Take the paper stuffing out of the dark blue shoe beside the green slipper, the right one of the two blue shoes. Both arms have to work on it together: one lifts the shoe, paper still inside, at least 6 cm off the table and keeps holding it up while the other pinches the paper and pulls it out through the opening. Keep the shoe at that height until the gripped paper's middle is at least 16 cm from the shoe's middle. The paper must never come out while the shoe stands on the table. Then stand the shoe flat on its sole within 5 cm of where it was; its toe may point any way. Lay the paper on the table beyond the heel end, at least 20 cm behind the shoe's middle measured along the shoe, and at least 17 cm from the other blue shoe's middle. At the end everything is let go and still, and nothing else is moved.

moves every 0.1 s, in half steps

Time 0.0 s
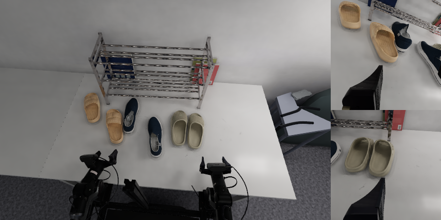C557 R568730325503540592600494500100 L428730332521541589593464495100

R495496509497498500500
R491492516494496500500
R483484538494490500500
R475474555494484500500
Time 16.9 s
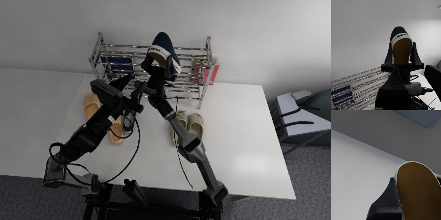C557 R499596370505401510586500450068 L481604346553493585585505448050

R499504502
R496506505
R496504505
hold
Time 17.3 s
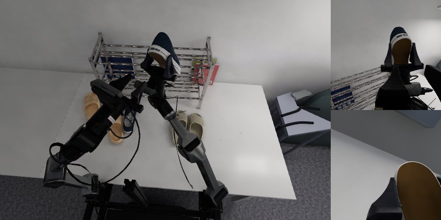C557 R499596370505401510586499450068 L481604346553493585585505448050

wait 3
R500500503496498502490
R499500504493494502490
R493508517483488507490
R492512525478484510490
R488524535471480515490
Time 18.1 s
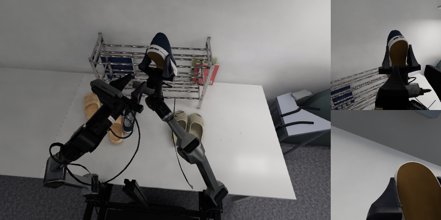C557 R497599373508402519590499456068 L481604346553493585585505448050

R483536544464476516490
R479548548460474515490
R479554548458474514490
R480558544458474514490
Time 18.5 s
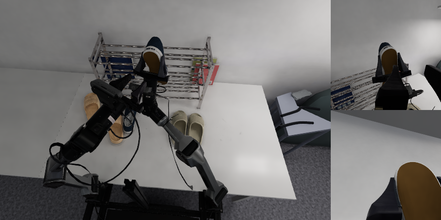C557 R492608382511411543595496469068 L481604346553493585585505448050

R483560538460474513490
R485564532461474514490
R488566526463476512490
R495542514475484510490
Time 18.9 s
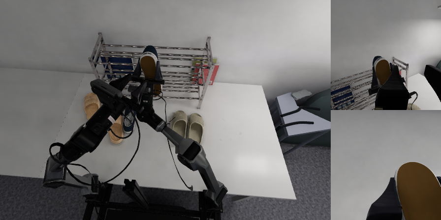C557 R487622389508424565598495483068 L481604346553493585585505448050

R496544510476484509490
R495550509472484507490
R497540503478486507490
R495550503475484504490
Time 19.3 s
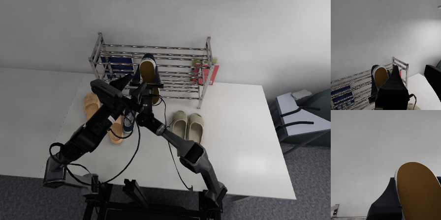C557 R486632391505436577599496491068 L481604346553493585585505448050

R492558503472482505490
R495552503475484504490
R494558500475484504490
R494564498473484503490
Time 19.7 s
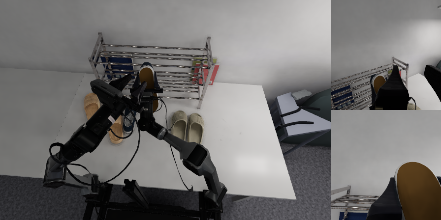C557 R484644393498450587600496500068 L481604346553493585585505448050

R497558497476484503490
R497562495475484502490
R497566495475484502490
R498564493475484502490
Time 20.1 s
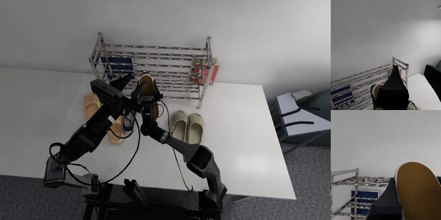C557 R482658393490466593600496509068 L481604346553493585585505448050

R499566492476484500490
R499568492474484499490
R501566490476484500490
R501568490474484499490
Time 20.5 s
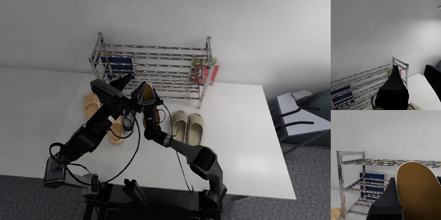C557 R480672392481482596598496519068 L481604346553493585585505448050

R502570491474486499490
R502564491476486497490
R507558495479488497490
R510546495483490498490
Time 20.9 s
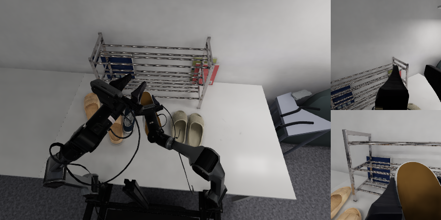C557 R479684390472497596596497528068 L481604346553493585585505448050

R511534496486494498490
R511520499490496499490
R510512501494496500490
R511508502494498500490
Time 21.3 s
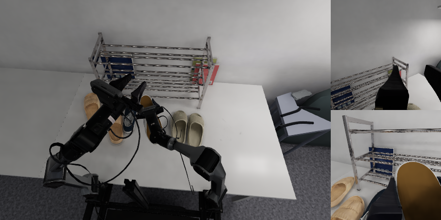C557 R479693389468507594595497532068 L481604346553493585585505448050

R511506502496498502490
R510502501497498500490
R513502501
R511494502
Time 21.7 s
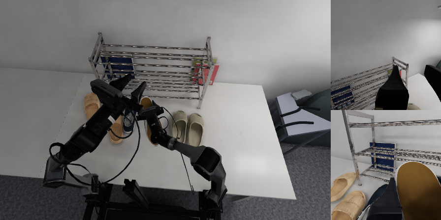C557 R479696389466511593594498534068 L481604346553493585585505448050

R511494502502500501490
R510494504500498500490
R510494504
R509488502
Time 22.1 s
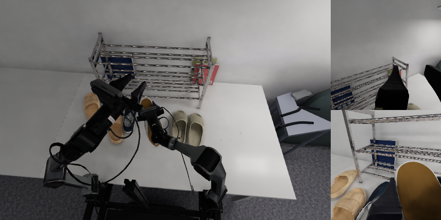C557 R479698389465514593593499536068 L481604346553493585585505448050

R510482501
R511480502506502502490
R511480502506502502490
R510480504507502501490
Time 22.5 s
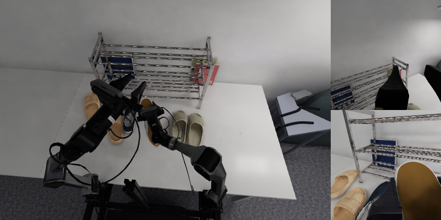C557 R479698389465513593593499536068 L481604346553493585585505448050

R510482504
R509486502
R506492502
R504496501
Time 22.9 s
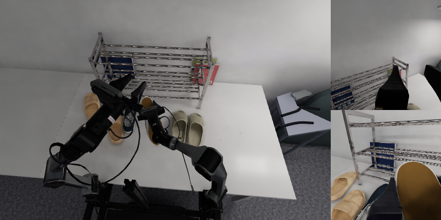C557 R480696389465511593594498535068 L481604346553493585585505448050

hold
hold
hold
hold
hold
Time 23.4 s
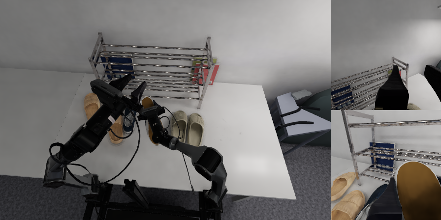C557 R480696389466511593594498535068 L481604346553493585585505448050

R500508500500500500508
R500516500
R499520502
R499522502
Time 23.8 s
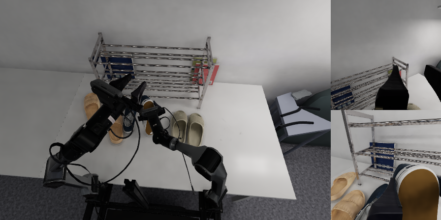C557 R481696389466510593594499535067 L481604346553493585585505448050

R497522503
R494532500
R500500500500500500508
R500500500500500500500
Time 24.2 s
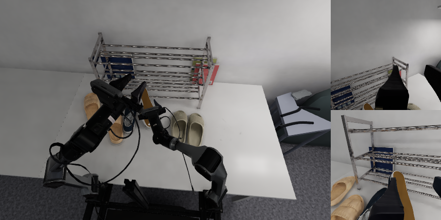C557 R481693389466505594594500534065 L481604346553493585585505448050

R500506500
R496516502
R494522500494498498508
R493524502495498496500
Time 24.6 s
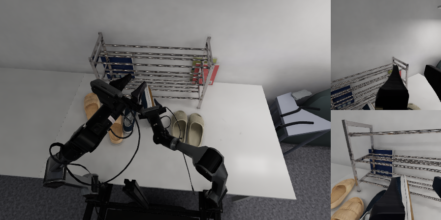C557 R482692389467504594594500533064 L481604346553493585585505448050

R493524502495498496500
R493524502495498496500
R494522500494498498508
R494522500494498498500
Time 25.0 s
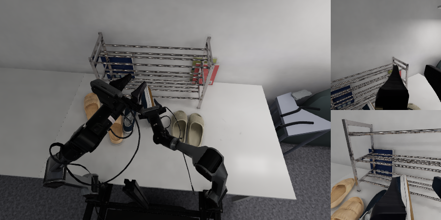C557 R482692389467504594594499534063 L481604346553493585585505448050

R494518500
R497514500
R500508500498500499508
hold
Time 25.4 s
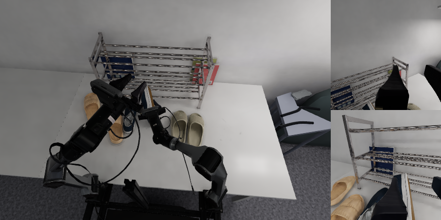C557 R481694389466506594594499534062 L481604346553493585585505448050

hold
hold
R511504494498500499538 L499512507497500500540
R520508486496498499538 L497526516493498502540
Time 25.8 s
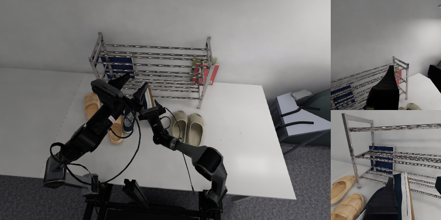C557 R481695389466507594594499534073 L481604346552494585585506448064

R533508478496496499525 L493550526486496501536
R541498472497492500507 L491566532480494501517
R539490473499492502500 L488568532479494500506
R538490472499492502500 L489570533479492500500
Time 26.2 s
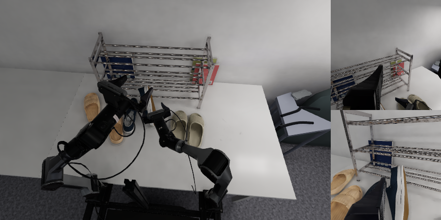C557 R488699385464512592593499537098 L480616352549505587587504451099

R538492472498492499500 L488570535479492500500
R539494471498492499500 L488574535476490500500
R539494471498492499500 L491576535476490500500
R539494471497492500500 L491578535476490500500
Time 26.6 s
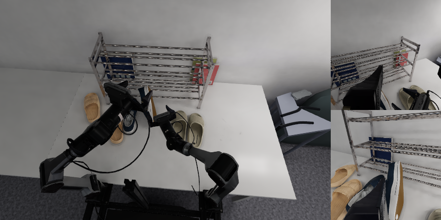C557 R495700381461515591592499540098 L478629359543517589590500456099

R539496471497490500500 L491578535477490499500
R526492480500494500500 L493550520484494497500
R524492479500494500500 L494550519484494497500
R527494476500494500500 L494556522484494497500
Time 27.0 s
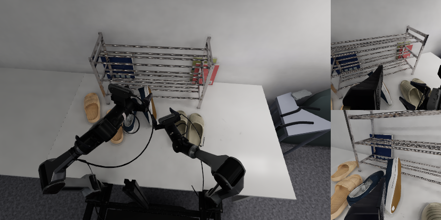C557 R500701378458518589590499543098 L477640363538527588592497461099

R536496471500492500500 L493572529480492498500
R538496469500492500500 L495580530479490497500
R538498469498492499500 L496580531476490497500
R536498468498492499500 L499584534476490497500
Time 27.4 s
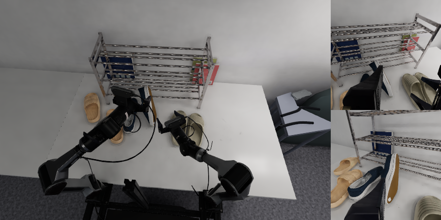C557 R506703373455520587589499546098 L475653368533537587594492467099

R524494479 L503560524483492498500
R523494477500494500500 L504562522483492498500
R528496474500494500500 L502568525483492498500
R533500468498494499500 L499582531480490498500
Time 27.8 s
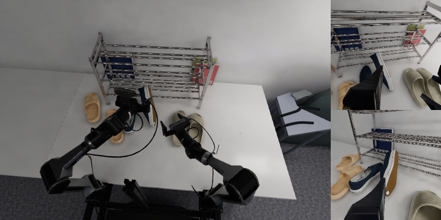C557 R511704370453522585587500548098 L474663372529545584596489472099

R535500467498494499500 L501590533477490499500
R532500467498492499500 L504592532476488497500
R533500468498492499500 L502590531477488496500
R521498476 L503562521484492497500
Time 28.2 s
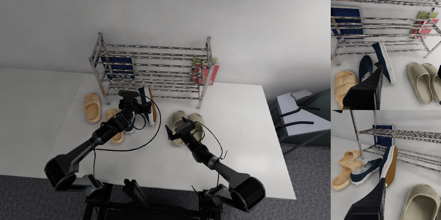C557 R517706365450525583586500551098 L474678377524556580597486480099

R518498479 L501562520484492497500
R520498477501496498500 L501568523483492495500
R525498474501496498500 L500582527478490494500
R517494480 L501562520483492495500
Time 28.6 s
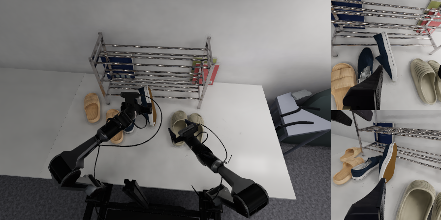C557 R521707362449527582585500552098 L473688380521563575598483486099

R514494481501496498500 L503562518483492495500
R516496482 L501568520483492495500
R521498479498496499500 L499584526478490494500
R517498480 L497592527477488493500
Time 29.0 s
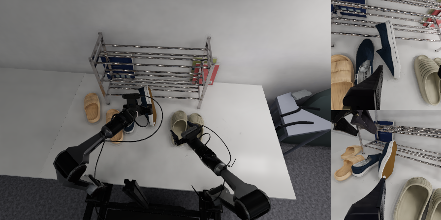C557 R524708359449528581584500554098 L473700384519569569598480493099

R516496482 L499592526477488493500
R512496484501496498500 L499590526477488493500
R511494488 L500586527478490491500
R505492491 L502578525481490491500
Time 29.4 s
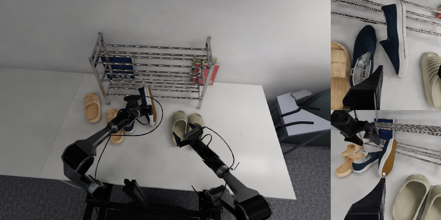C557 R526709357448530580584500554098 L472714388518577561597476502099

R502492491 L503568521484492494500
R501490493 L503556518486494495500
R500490494 L502544515490496496500
R498488496 L505532515493496496500
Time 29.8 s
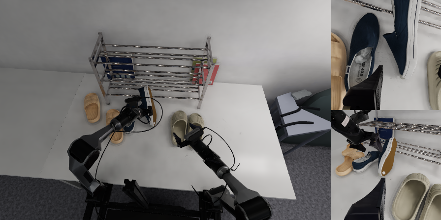C557 R526709357448530580584500555098 L472724390517581556596475508099

R498488496 L507522514495498496500
R498488496 L507516514495498496500
R497488497 L507512517
R497490497 L508510515495498496500
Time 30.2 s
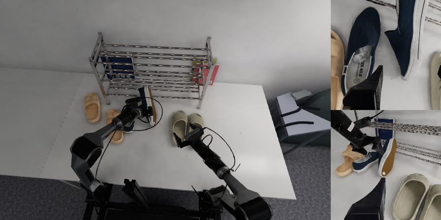C557 R526708356448529580584499555098 L472728391517583553596474510099

R498492499 L508510515
R498494499 L508508515497498497500
L505504510
L505500507
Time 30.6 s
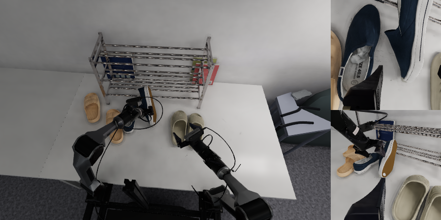C557 R526708356447528580583499555098 L472730393517584552596473512099

L503496505
L503496505
L503496505
L503496505
L503498505
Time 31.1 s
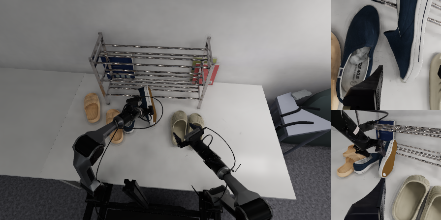C557 R526708356447528580583499555098 L473729393518584552595473512099

L502500501
hold
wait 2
L503510505
L508522512
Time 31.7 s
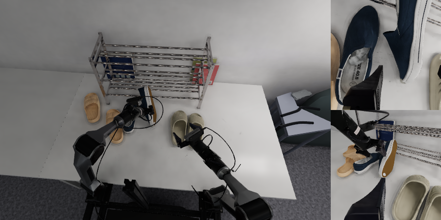C557 R526708356447528580583499555098 L473730394518584552595473512099

L514542523
L519556533
L522562541
L518556543
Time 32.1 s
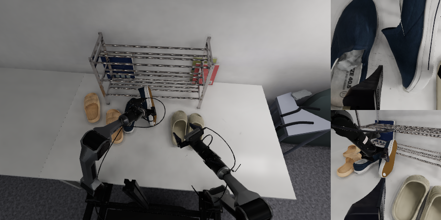C557 R526708356447528580583499555098 L476740398517585550596474512100

L512536535
L510528531
L510524528
L510522528
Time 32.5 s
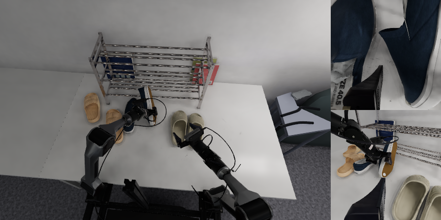C557 R526708356447528580583499555098 L477746402517585550596474512100

L507518522
L505514518
L505510518
L507510517
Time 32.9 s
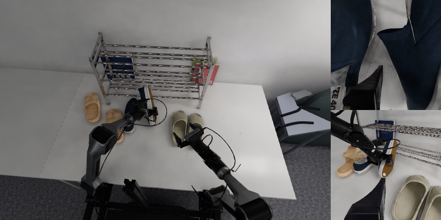C557 R526708356447528580583499555098 L478750404517585550596474512100

L504508517
L504506514
L504504514
L505504512
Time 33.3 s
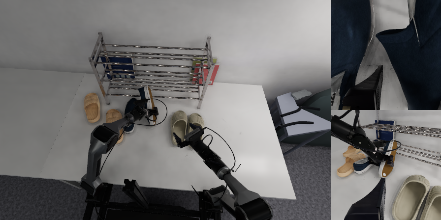C557 R526708356447528580583499555098 L478752405517585550596474512100

L504500511503500500460
L502498507503500500460
L500496506503500500460
L497498503503500500460
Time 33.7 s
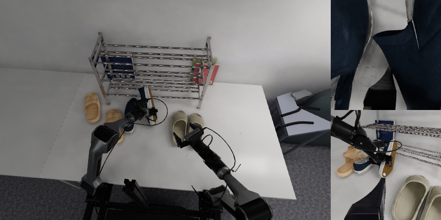C557 R526708356447528580583499555098 L479752406517585550596473512068

L497498503503500500460
L497498503503500500460
L497498503
L497498503
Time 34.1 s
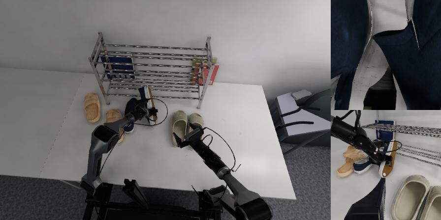C557 R526708356447528580583499555098 L479752406517584551596473512068

hold
hold
hold
hold
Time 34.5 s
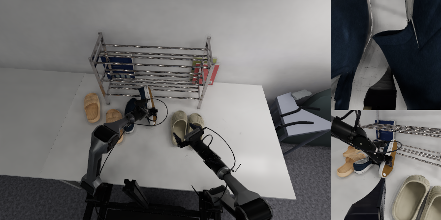C557 R526708356447528580583499555098 L479752406517584551596473512068

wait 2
L501490498499500502490
L502482494
L508466473496508510490
L515452449494516519490
L521446425493526529490
L530440412495536533490
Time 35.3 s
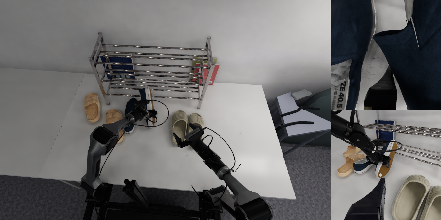C557 R526708356447528580583499555098 L478749399511588546599484507067

L530448436499530523490
L520454441501530523490
L513454440503532524490
L504452437506538529490
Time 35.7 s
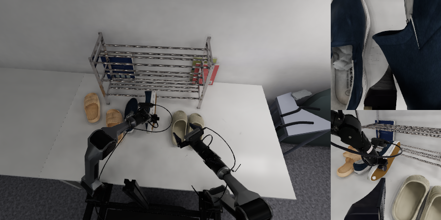C557 R526708356447528580583499555098 L479745390505590543600499491067

L507450440509542532490
L505448451513544530490
L500446460516544527490
L497446473519544524490
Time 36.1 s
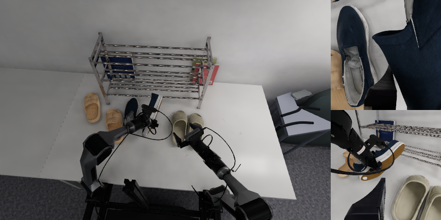C557 R526708356447528580583499555098 L478741384501589546595514471067

L496444483520544523490
L500444494524546518490
L506444502526548515490
L511440509528548511490
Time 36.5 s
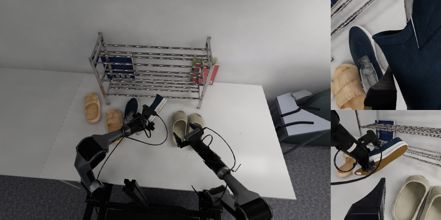C557 R526708356447528580583499555098 L475735382502584555580531449067

L510440516529548509490
L508438521530546508490
L509440524530546508490
L509442524530546505490
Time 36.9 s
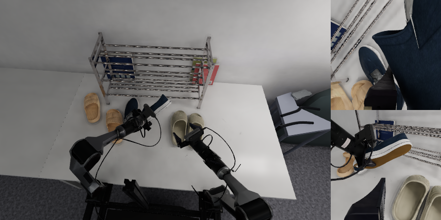C557 R526708356447528580583499555098 L474730386512577563563543436067

L511444523530546505490
L513446522531546504490
L514446520533544505490
L515450519533544505490
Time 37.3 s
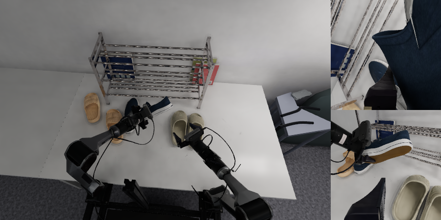C557 R526708356447528580583499555098 L473726389523570568546554429067

L517452517534544503490
L517454515536544505490
L518456510536542505490
L517458507536540505490
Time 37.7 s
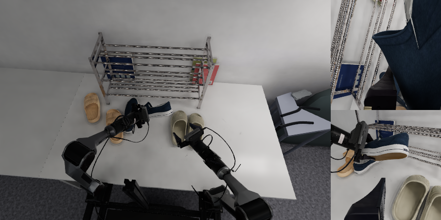C557 R526708356447528580583499555098 L473724392537560571522569431067

L517460505536540505490
L517464502539540505490
L518468500540538506490
L518474497540536509490
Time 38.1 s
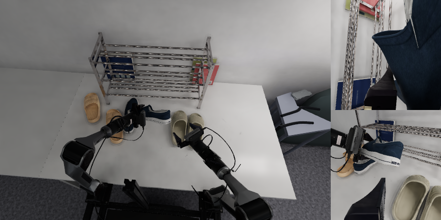C557 R526708356447528580583499555098 L473723392549550571500582442067

L518480497539534507490
L519488493536532508490
L521492492537530509490
L523492489539530510490
